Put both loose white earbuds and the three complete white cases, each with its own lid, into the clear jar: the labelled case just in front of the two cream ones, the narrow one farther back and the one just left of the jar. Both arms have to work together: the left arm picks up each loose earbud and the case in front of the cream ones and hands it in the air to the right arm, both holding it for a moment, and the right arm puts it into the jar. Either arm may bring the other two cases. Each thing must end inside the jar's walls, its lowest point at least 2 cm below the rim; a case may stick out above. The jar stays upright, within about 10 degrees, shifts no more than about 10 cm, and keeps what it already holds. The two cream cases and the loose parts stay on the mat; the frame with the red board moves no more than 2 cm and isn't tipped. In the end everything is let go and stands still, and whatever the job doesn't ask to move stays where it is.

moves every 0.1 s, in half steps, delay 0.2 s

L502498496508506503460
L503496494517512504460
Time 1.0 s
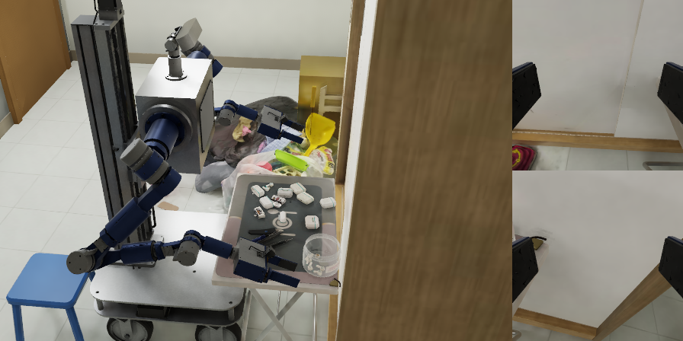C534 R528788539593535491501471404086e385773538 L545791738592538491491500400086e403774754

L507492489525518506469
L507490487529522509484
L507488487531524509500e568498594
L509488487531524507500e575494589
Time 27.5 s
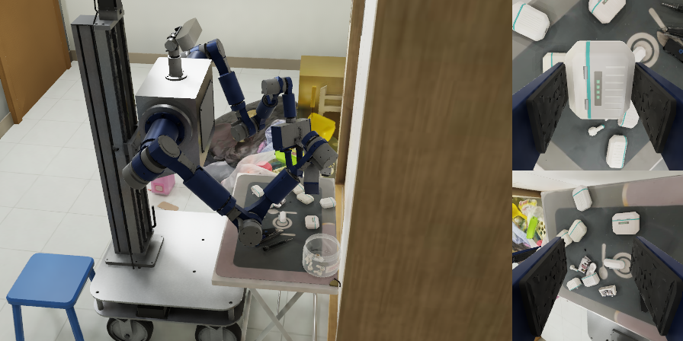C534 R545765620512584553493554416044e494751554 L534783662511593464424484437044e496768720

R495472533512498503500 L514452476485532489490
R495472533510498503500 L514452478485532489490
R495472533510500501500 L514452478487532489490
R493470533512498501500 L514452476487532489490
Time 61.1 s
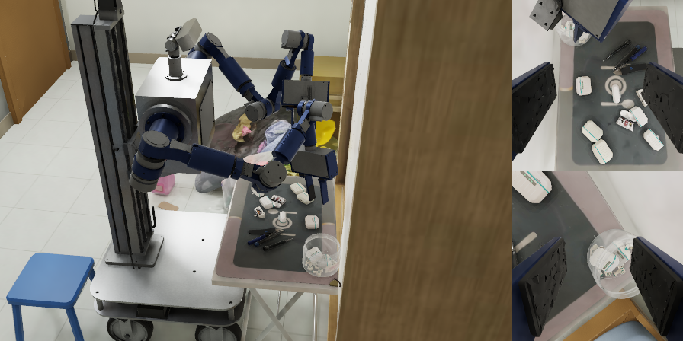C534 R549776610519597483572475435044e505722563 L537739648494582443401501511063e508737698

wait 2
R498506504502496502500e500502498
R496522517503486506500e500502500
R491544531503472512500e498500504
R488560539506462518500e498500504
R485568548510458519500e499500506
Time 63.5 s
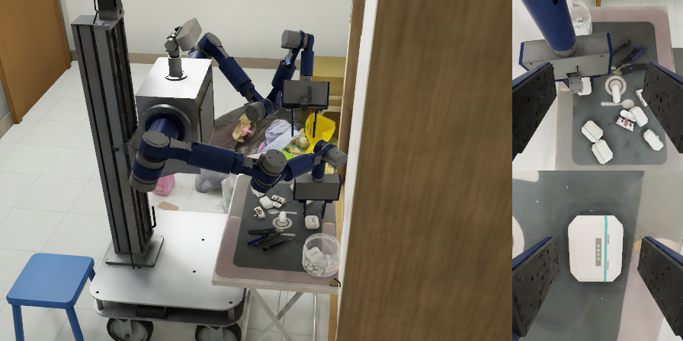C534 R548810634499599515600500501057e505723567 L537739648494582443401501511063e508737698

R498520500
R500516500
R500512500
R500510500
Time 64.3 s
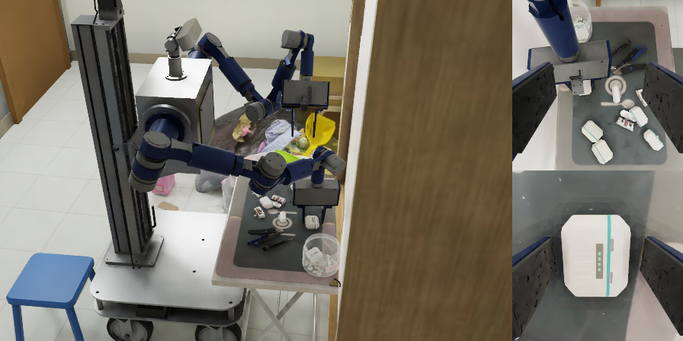C534 R548817634499599516600500501059e504725568 L537739648494582443401501511063e508737698

hold
hold
hold
hold
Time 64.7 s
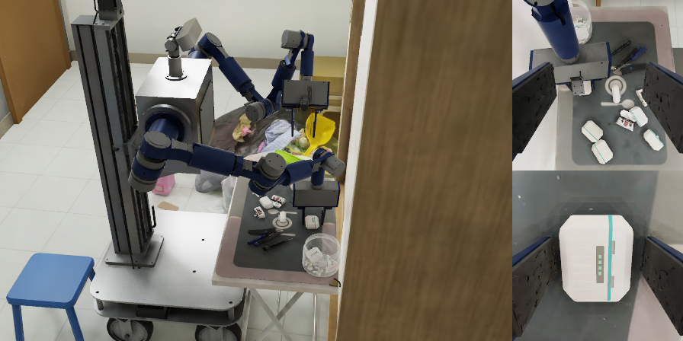C534 R548818634499599516600501501059e504726568 L537739648494582443401501511063e508737698

R500500500500500500460
R500500500500500500460
R500500500500500500460
R500500500500500500460
R500500500500500500460
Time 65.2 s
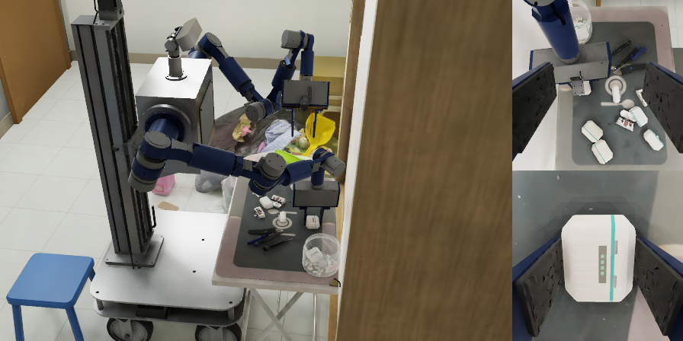C534 R548818634499599516600500501046e504726568 L537739648494582443401501511063e508737698

R500480496
R499460494500502498490
R503448466498512498490
R504442437496518496490
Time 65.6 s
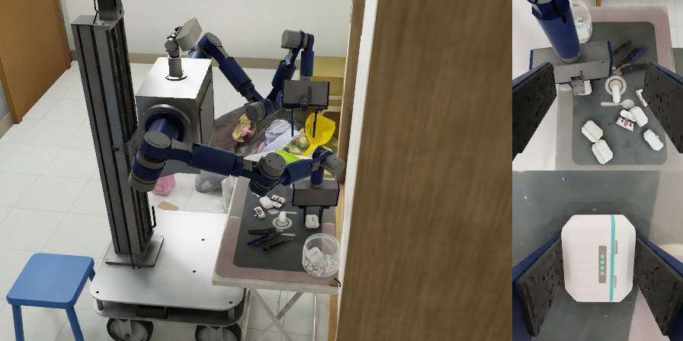C534 R548815634500599516600500501046e504725566 L537739648494582443401501511063e508737698

R504444419494522497490
R503446413494524497490
R505448411493524495490
R503448411493524495490
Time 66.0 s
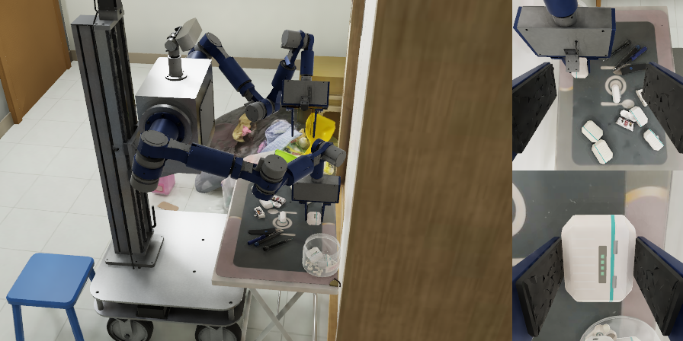C534 R548803621504599512599498486046e505719553 L537739648494582443401501511063e508737698

R503446413494526497490
R503446413494526497490
R503448413493524495490
R503448411493524495490
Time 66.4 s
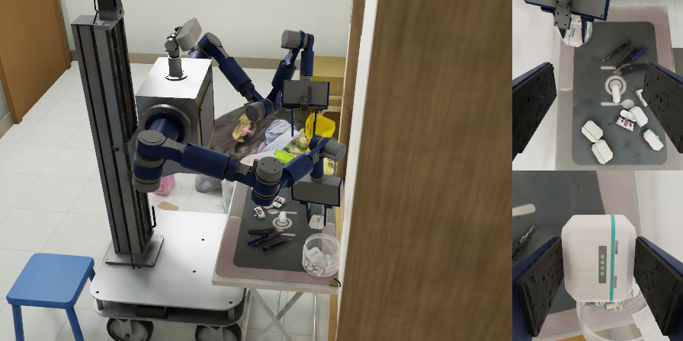C534 R549792602509599506594494467046e504711537 L537739648494582443401501511063e508737698

R503458427494520497490
R501468446496516498490
R499482474498508500490
R501494494
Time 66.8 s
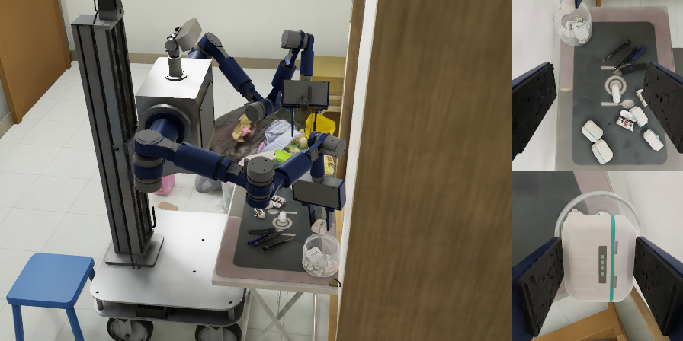C534 R549782585512599500587489452046e501704527 L537739648494582443401501511063e508737698

hold
hold
hold
R508546501e500522500
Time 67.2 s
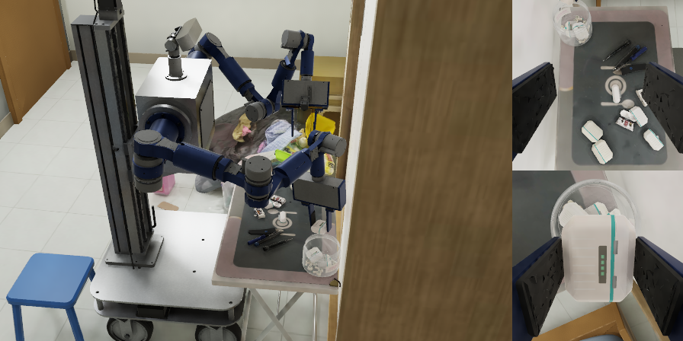C534 R549781583512599498586489451046e500704525 L537739648494582443401501511063e508737698

R518630500e503564508
R512644497e501570510
R502570498e498534502
R500514500
hold
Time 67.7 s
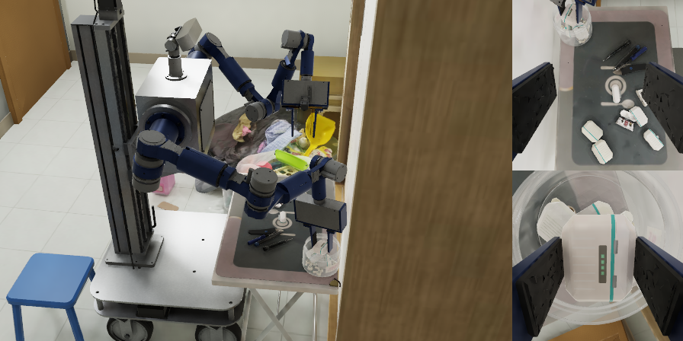C534 R551802582511599498586489451046e500713527 L537739648494582443401501511063e508737698

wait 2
R500504500
R502508500
R502508500
R500508500
R500510500
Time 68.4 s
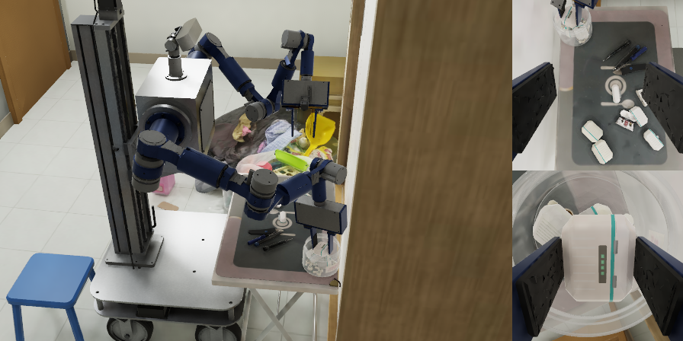C534 R552803582512599498586489451046e500714527 L537739648494582443401501511063e508737698

R502510500
R502510500
R500510500
R500504500
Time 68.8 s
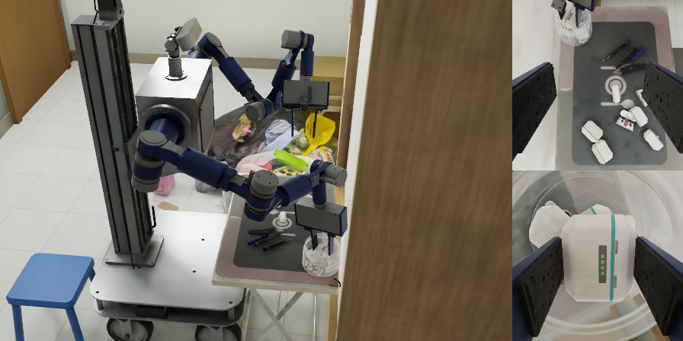C534 R552805582512599498586489450046e500715528 L537739648494582443401501511063e508737698

hold
hold
hold
R500502500500500500514
R500500500500500500511
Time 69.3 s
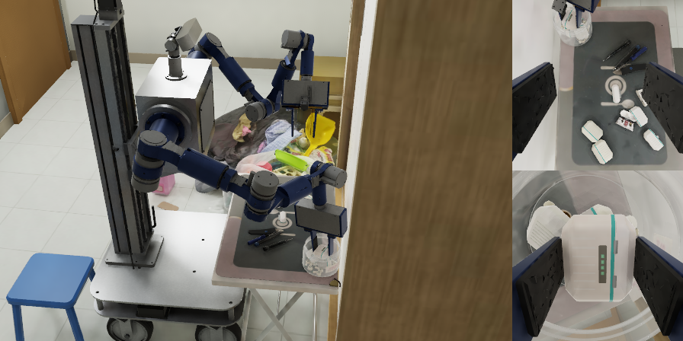C534 R552806582512599498586489451046e500716528 L537739648494582443401501511063e508737698

R500500500500500500507
hold
hold
hold
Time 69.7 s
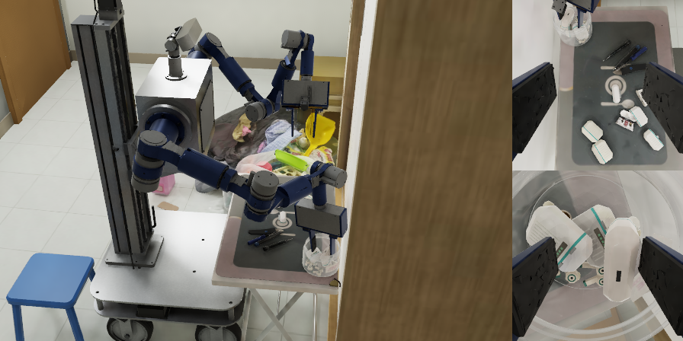C534 R552806582512599498586489451057e500716528 L537739648494582443401501511063e508737698

R496476500
R494452501
R488426503
R482408502
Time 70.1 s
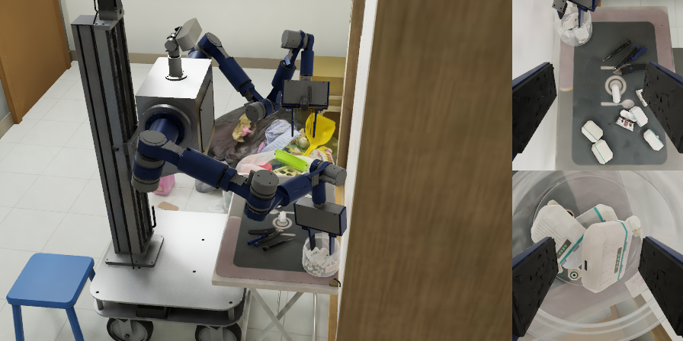C534 R551803583512599498586489451057e500714527 L537739648494582443401501511063e508737698

R482420502
R480440500
R490470501
R498494500
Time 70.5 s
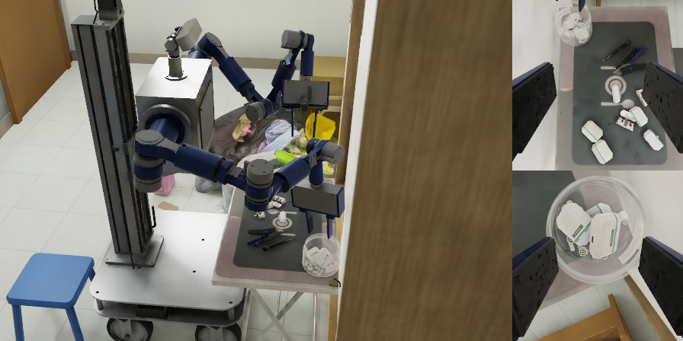C534 R548786583512599498586489451057e500706525 L537739648494582443401501511063e508737698

hold
hold
hold
hold
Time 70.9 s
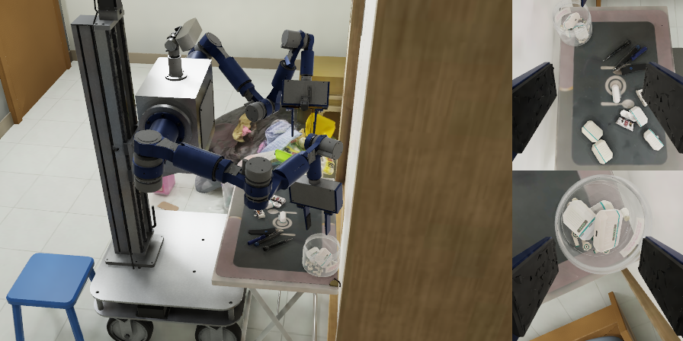C534 R547784583512599498586489451057e500704524 L537739648494582443401501511063e508737698

hold
hold
hold
hold
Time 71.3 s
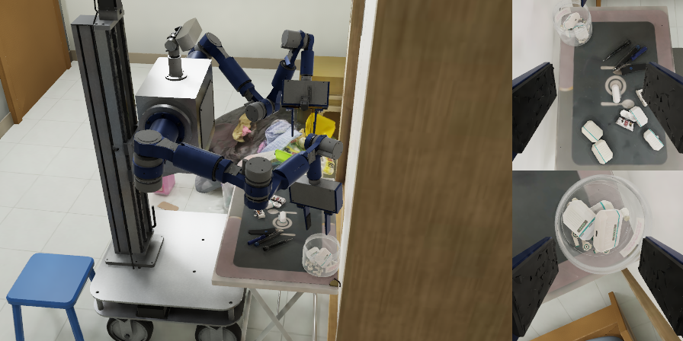C534 R547784583512599498586489451057e500704524 L537739648494582443401501511063e508737698

hold
hold
hold
hold
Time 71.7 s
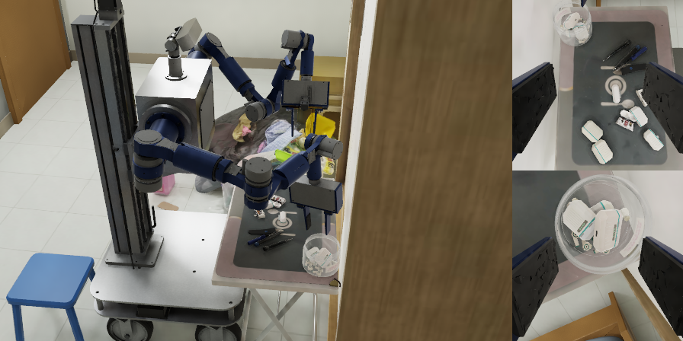C534 R547784583512599498586489451057e500704524 L537739648494582443401501511063e508737698

hold
hold
hold
hold
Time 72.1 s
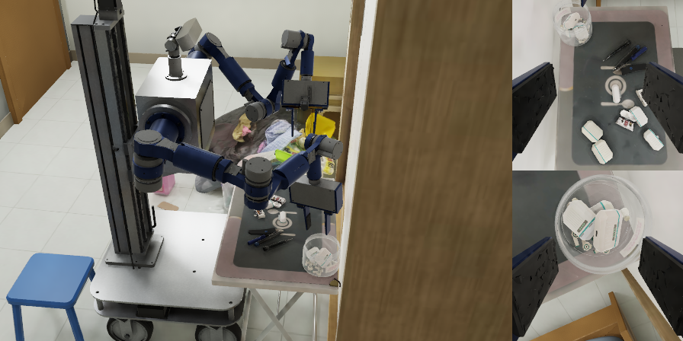C534 R547784583512599498586489451057e500704524 L537739648494582443401501511063e508737698

done
